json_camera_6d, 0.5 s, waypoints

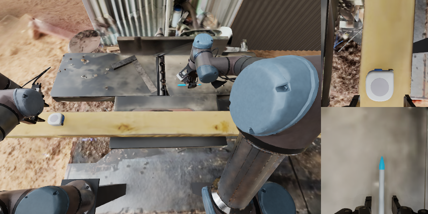R 170 -133 888, -2 43 90, 4 90 -43, 33. L -515 27 667, -2 43 90, 7 90 -43, 66. Camera 752, 1 -44 -90
{"right": {"position": [0.170, -0.133, 0.888], "rotation": [0.999, -0.027, 0.032, 0.039, 0.903, -0.429], "gripper": 0.033}, "left": {"position": [-0.515, 0.027, 0.667], "rotation": [0.998, -0.053, 0.043, 0.066, 0.900, -0.432], "gripper": 0.066}}

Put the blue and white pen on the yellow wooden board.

{"right": {"position": [0.171, -0.133, 0.886], "rotation": [0.999, -0.029, 0.033, 0.041, 0.901, -0.433], "gripper": 0.000}, "left": {"position": [-0.515, 0.027, 0.667], "rotation": [0.998, -0.053, 0.042, 0.066, 0.900, -0.431], "gripper": 0.066}}
